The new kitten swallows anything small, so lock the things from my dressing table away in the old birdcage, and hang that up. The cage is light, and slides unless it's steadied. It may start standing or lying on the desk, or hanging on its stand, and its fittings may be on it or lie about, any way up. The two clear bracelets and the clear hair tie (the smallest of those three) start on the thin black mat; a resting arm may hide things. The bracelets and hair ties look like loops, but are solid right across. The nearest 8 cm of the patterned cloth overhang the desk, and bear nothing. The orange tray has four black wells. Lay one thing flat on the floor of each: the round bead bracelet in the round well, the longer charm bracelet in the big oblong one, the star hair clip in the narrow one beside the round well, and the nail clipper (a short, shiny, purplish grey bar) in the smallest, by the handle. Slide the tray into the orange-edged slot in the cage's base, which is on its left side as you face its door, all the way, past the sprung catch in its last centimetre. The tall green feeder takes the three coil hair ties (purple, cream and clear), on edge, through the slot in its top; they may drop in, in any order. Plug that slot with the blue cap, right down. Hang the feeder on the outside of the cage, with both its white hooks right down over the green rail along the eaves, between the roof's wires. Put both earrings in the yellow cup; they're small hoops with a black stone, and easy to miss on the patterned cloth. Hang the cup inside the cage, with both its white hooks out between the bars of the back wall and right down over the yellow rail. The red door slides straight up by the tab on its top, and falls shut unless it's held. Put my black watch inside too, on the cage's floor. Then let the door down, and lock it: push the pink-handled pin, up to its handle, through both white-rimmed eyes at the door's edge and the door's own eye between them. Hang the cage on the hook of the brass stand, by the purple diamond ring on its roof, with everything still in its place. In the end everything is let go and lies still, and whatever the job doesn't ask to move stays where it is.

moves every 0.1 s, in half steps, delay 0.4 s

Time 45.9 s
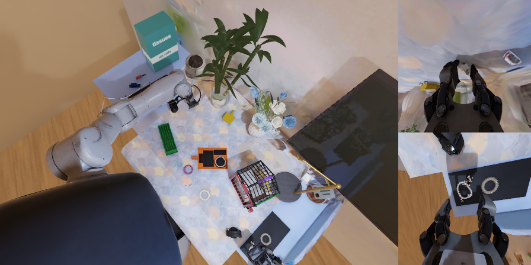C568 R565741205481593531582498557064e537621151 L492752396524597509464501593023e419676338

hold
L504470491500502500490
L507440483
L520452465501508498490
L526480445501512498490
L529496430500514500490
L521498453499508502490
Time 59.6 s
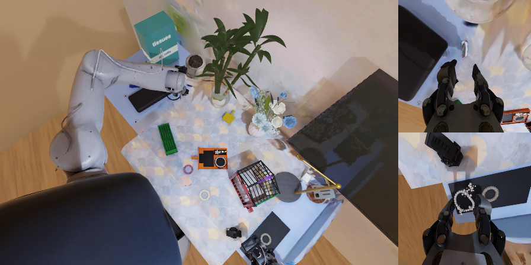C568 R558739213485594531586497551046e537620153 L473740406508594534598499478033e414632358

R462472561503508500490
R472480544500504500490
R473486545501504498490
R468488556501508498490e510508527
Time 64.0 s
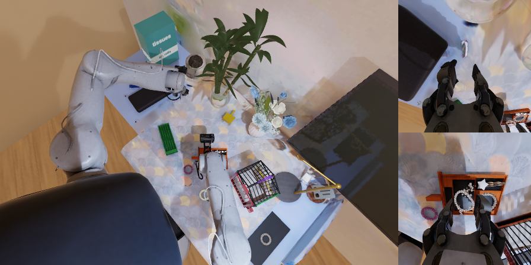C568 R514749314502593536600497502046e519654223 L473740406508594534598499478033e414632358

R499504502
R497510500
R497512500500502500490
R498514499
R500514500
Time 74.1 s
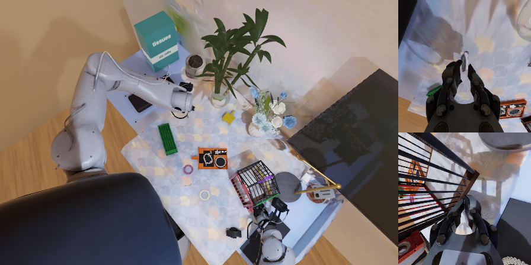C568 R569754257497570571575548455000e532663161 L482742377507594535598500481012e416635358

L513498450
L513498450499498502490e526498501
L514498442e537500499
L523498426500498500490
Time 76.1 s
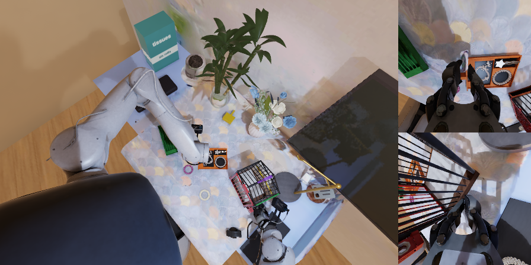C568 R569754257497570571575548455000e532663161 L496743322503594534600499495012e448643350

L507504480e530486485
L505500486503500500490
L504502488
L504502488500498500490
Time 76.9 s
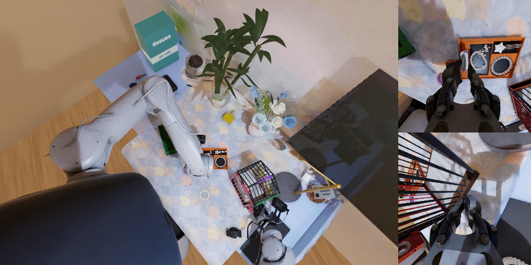C568 R569754257497570571575548455000e532663161 L499745311501594535600499498012e460644344

hold
hold
hold
L500504500500498500490
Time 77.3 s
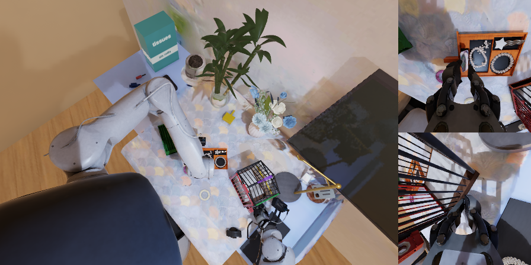C568 R569754257497570571575548455000e532663161 L500745309502594535600499498012e462642342

L503510500
L501510498
L500510500
L500512500e514490490
L497508500e513488492
hold
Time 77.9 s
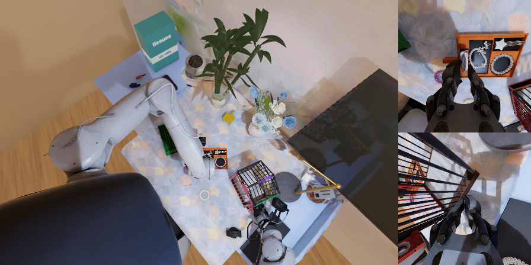C568 R569754257497570571575548455000e532663161 L500747309501594535600499499012e463642342

L500500500500498500514
L500500500500498500509
L500500500500500500506
hold
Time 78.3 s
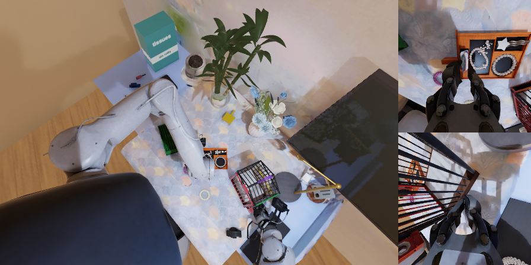C568 R569754257497570571575548455000e532663161 L500748309501594535600499499012e464642341

hold
hold
hold
hold
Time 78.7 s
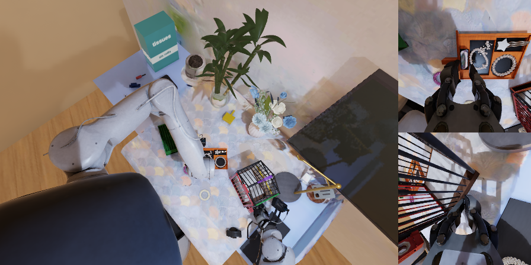C568 R569754257497570571575548455000e532663161 L500748309501594535600499500021e464642341

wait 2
L514484508496500502532
L530468513490500503532
L557476527484498501521
L566492531481498503500
L554498531486496502500
L555500529484496501500
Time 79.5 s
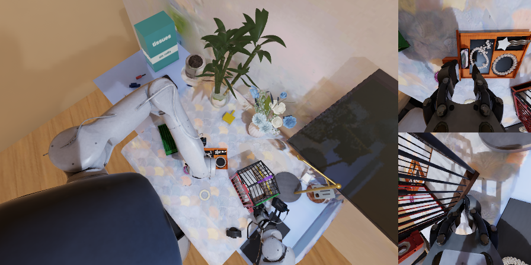C568 R569754257497570571575548455000e532663161 L501746309499595532600501499040e464641341

L559502527481498503500
L555500529486496502500
L546500522489498502500e524490483
L537502516489500502500e527486480
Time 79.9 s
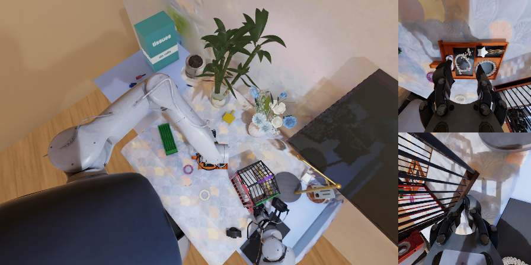C568 R569754257497570571575548455000e532663161 L513745314496598518600505499052e464638342

L534500524493500503500
L526500518493498503500
L521502512
L517500507497500500500e523482482
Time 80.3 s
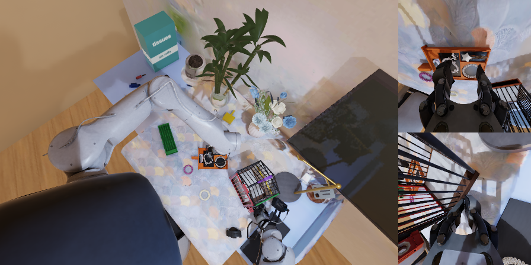C568 R569754257497570571575548455000e532663161 L522745318494600507600507500052e467638340

L510506502e524478480
L508508513500500500500
L506512509
L505514506e518494481
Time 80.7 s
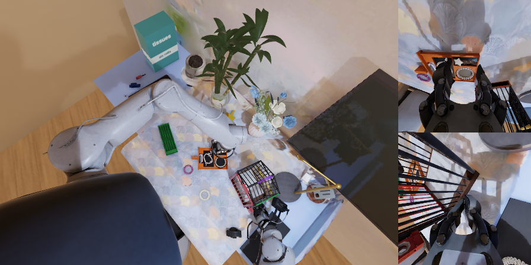C568 R569754257497570571575548455000e532663161 L526745321492600502600508500052e470638337

L503512502e520488478
L503504510
L503500507
hold
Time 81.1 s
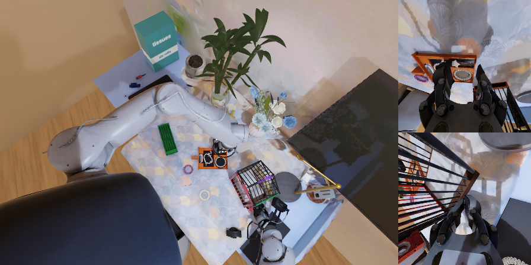C568 R569754257497570571575548455000e532663161 L528747322492600500600508500052e473636334

hold
hold
hold
hold
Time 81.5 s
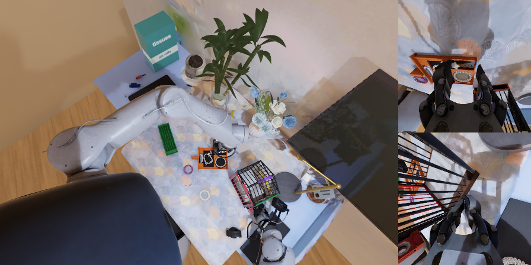C568 R569754257497570571575548455000e532663161 L528748322492600501600508500052e475635332

L497504500
L494508501
L490508500
L489504502e507484493
L489502502e511478491
L488498504
L490500503
L496500502
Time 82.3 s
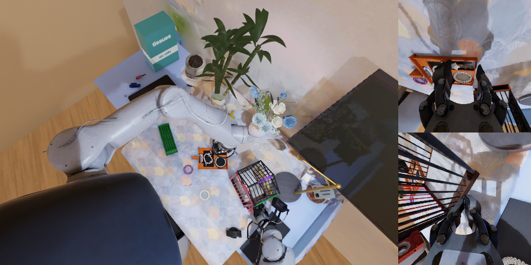C568 R569754257497570571575548455000e532663161 L528749322492600501600508500052e475635332

hold
hold
hold
hold
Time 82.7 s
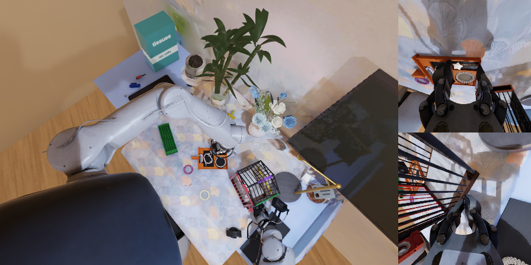C568 R569754257497570571575548455000e532663161 L526749322492600501600508500052e476632331

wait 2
L501470498498498499482
L503440500498494499482
L492450497500480497489
L480478491498466496500
L465494488497462498500e482474519
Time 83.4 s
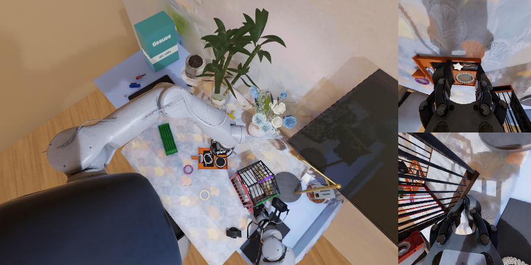C568 R569754257497570571575548455000e532663161 L525747322492600501600508500046e475630332

L464492492500462497500e478476521
L463492494500464497500
L464494489498464496500
L466492489498464496500
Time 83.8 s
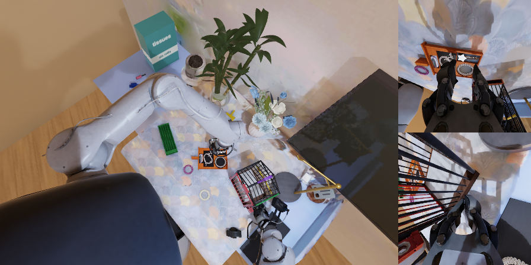C568 R569754257497570571575548455000e532663161 L523741321494600499598506518035e472625336

L466492489498462496500e451512539
L466494489498462496500e444524541
L464496482495462497500
L465494483495462497500
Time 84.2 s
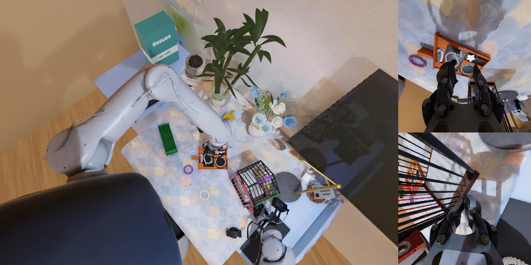C568 R569754257497570571575548455000e532663161 L516739319498600497588503548035e465622342

L466494486495462497500e444528531
L466492489498464496500e437538531
L464494485495462497500
L465494483495462497500
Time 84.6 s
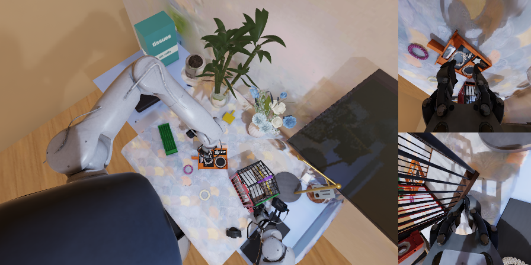C568 R569754257497570571575548455000e532663161 L510738318502600497573501569035e456624348

L466496486498462496500
L466496486498464496500e440538516
L466494486495466497500e436546514
L478498487495478497500
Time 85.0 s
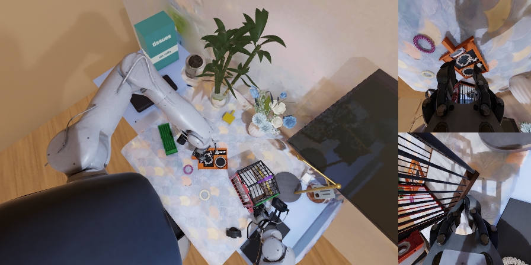C568 R569754257497570571575548455000e532663161 L504737316506600497550500586035e445628354

L481498489497482498500
L483496493498478499500
L481498492498480499500e464530502
L487498494500486497500e463536501
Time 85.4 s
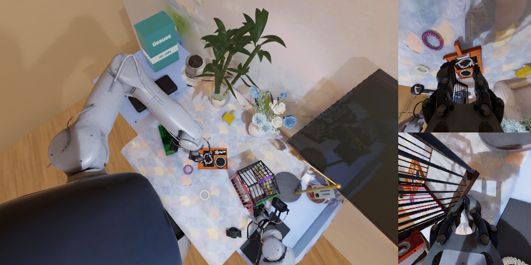C568 R569754257497570571575548455000e532663161 L498736314510599498526500597035e435634356

L486500492497486498500
L486498492498486499500
L486498495498484499500
L487498494498486499500e472524498
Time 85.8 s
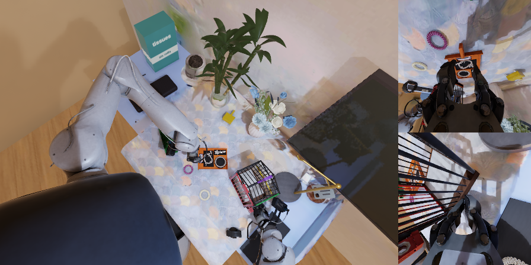C568 R569754257497570571575548455000e532663161 L495735314512599499514499599035e430637357

L493498495498492499500e478522497
L497500493
hold
hold
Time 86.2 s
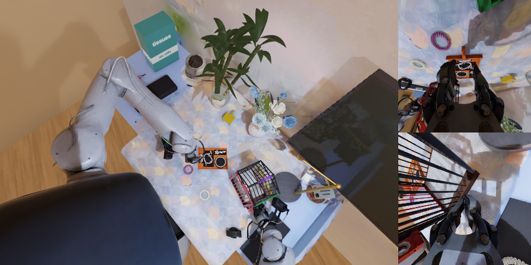C568 R569754257497570571575548455000e532663161 L493735314514599501502499600035e426640357

hold
L498512499500500490500
L497524500499500480500
L487538498498500474500
L485542497499500470500e444522493
L475524494499500480500e446512494
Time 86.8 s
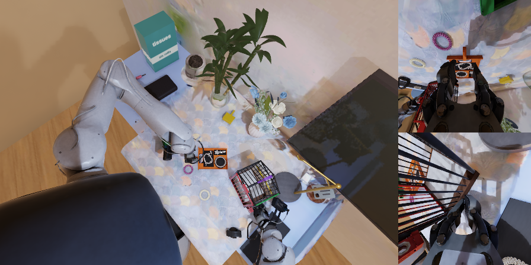C568 R569754257497570571575548455000e532663161 L493735313516599500500500600035e423642357

L472500495498500489500
L495508497499500492500
L508526499
L511532498
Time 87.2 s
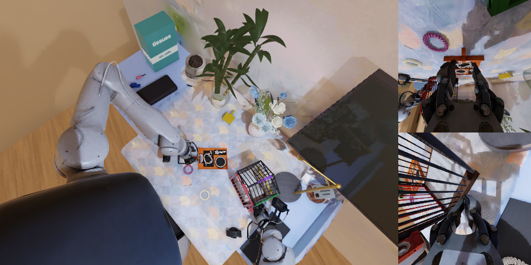C568 R569754257497570571575548455000e532663161 L492741313535594500500500600035e415644356

L504520498
L502518497
L505518496
L505518496e500522493
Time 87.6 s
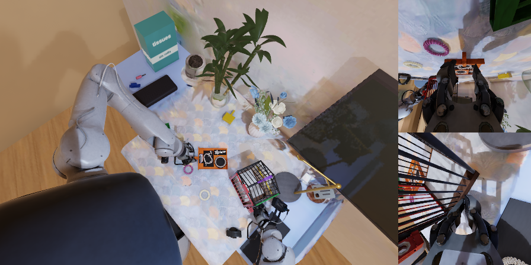C568 R569754257497570571575548455000e532663161 L492744313540592500500500600035e412646355

L502516497e496522492
L504516498
L505516496
L507512497
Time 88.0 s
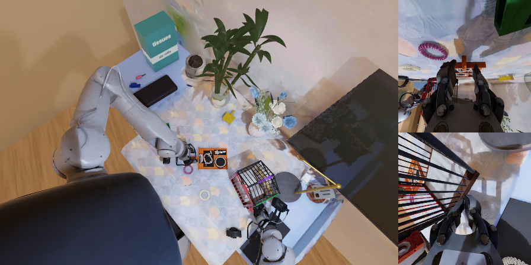C568 R569754257497570571575548455000e532663161 L493747313540592500500500600035e414648355

L504506498500500500465
L501502498500500500465
L501502498500500500479
L501502498500502500491
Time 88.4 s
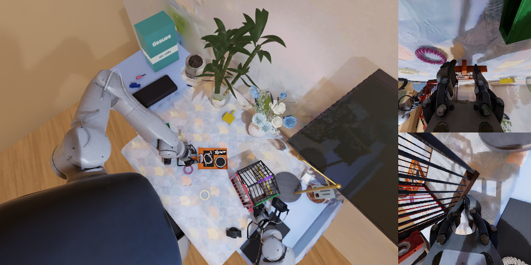C568 R569754257497570571575548455000e532663161 L494750313540592500500500600035e414651354

L501502498500502500491
L501500498499500502491
hold
hold
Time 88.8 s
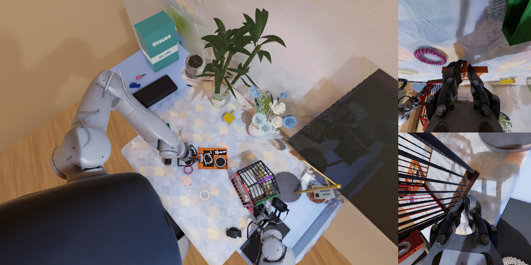C568 R569754257497570571575548455000e532663161 L494750313540592500500500600010e414651354

hold
hold
L509476509500506500491
L519452515500512500491
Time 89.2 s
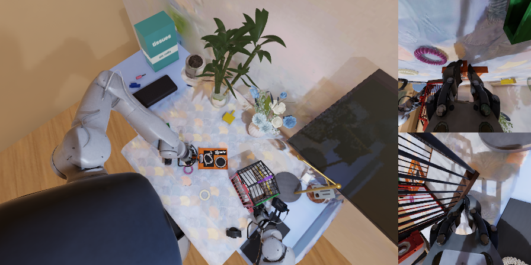C568 R569754257497570571575548455000e532663161 L494750313539592499500501600010e414650354

L544462535502524497491
L558486546502534494491
L538498539503520495491
L536496532502520497491
L541498529500534497491
L547496545504536498491e519510497
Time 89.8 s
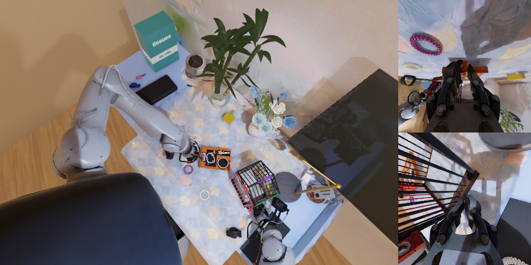C568 R569754257497570571575548455000e532663161 L499745317538592491518502598010e415647355

L546496542504536498491e522512496
L545496534501536496491
L543496533501536498491
L544496531501536498491
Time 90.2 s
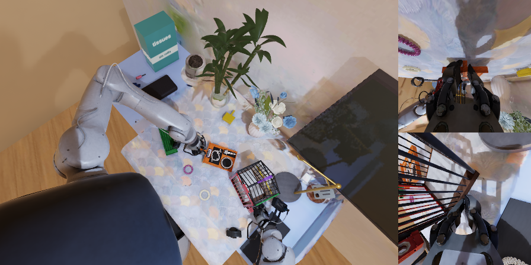C568 R569754257497570571575548455000e532663161 L505745322537592485536501593010e418647355

L544498528502538497491
L544504531501536498491
L550506530500536500491
L551506528503532500491
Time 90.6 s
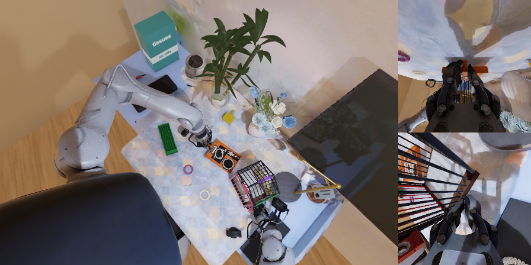C568 R569754257497570571575548455000e532663161 L512745329531592475561501579010e425649354

L546506525503524500491
L538506519500520500491
L529504515500514500491
L524506504500508500491
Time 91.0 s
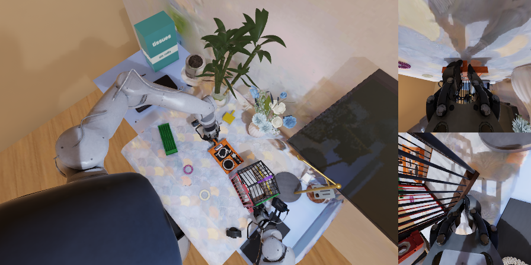C568 R569754257497570571575548455000e532663161 L521746335522592467583500556010e438652351

L518508495500506500491e535486488
L515508493e533482491
L512506501503506500491
L513504499
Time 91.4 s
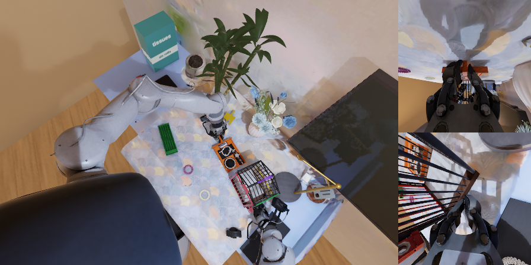C568 R569754257497570571575548455000e532663161 L527748338518592465588500547010e448653347

L513506495500504500491
L512506494
L508504496500502500491e523486492
Le515484496
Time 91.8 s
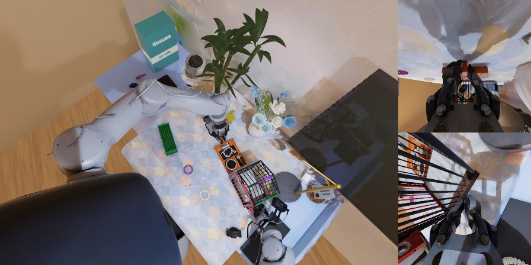C568 R569754257497570571575548455000e532663161 L529749337518592465590500544010e454652345

hold
hold
hold
hold
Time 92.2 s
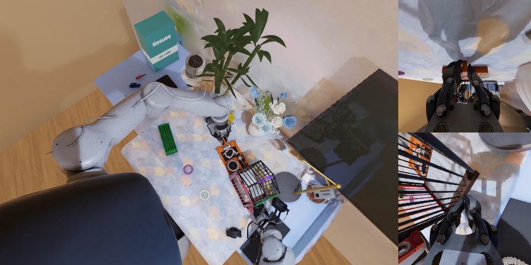C568 R569754257497570571575548455000e532663161 L531750336517592464590500543010e457651343

L505498493
L510498485
L510496485
L510496482
L509498484e515486496
L510498482e516484494
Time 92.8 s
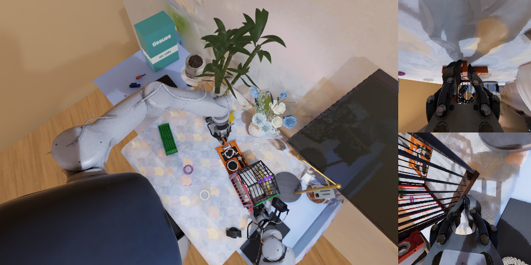C568 R569754257497570571575548455000e532663161 L532750336516592465590500543010e458650342

L505498489
L508498486
L508498481
L507496483
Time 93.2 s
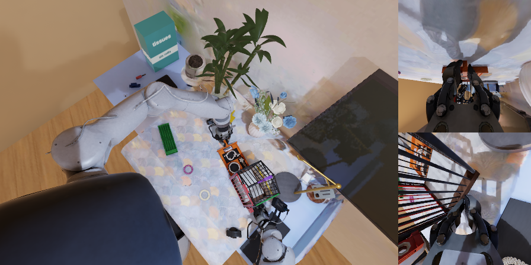C568 R569754257497570571575548455000e532663161 L533750333517592464590500543010e459649342

L507496483
L507496483
L507496483
L507496483
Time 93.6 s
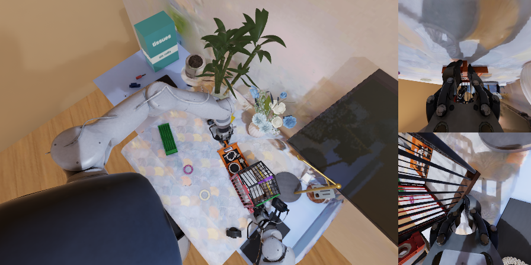C568 R569754257497571571575548455000e532663161 L533750333516593466590500543010e461648341

L507496483
L507496483
L507496483
L507496483
L507496483
L503496492
L498498499
L498498503
L498498503
L494498508e508488499
L493500510e508486499
